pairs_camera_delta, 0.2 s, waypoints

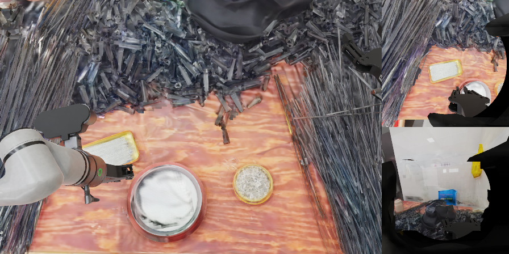R 316 -163 728, -25 -81 53, 97 -24 9, 62. L -142 102 837, 22 18 96, 96 -21 -18, 19. Camera 908, 0 -27 -96

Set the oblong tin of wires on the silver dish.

L: position x=+16 y=-43 z=+12 rotation rx=+1.3 ry=-8.6 rz=-3.3 grip=+1
